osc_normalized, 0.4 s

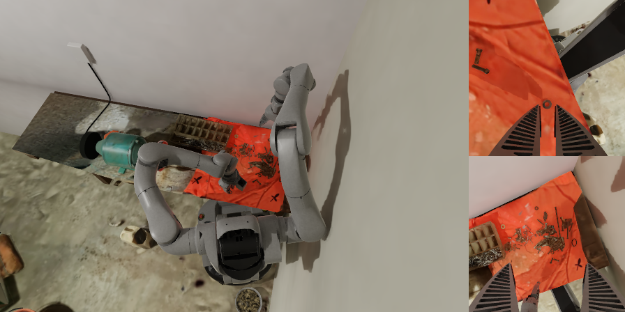R 484 -213 357, 1 6 -100, -67 -74 -5, 119. L 338 10 48, -1 0 -100, -75 66 0, 24. Camera -183 12 1418, 47 -3 -88, -10 -99 -2

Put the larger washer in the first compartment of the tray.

[0.000, 0.000, 0.000, 0.000, 0.000, 0.000, -0.98, 0.005, -0.001, -0.096, -0.002, -0.004, 0.001, 0.58]
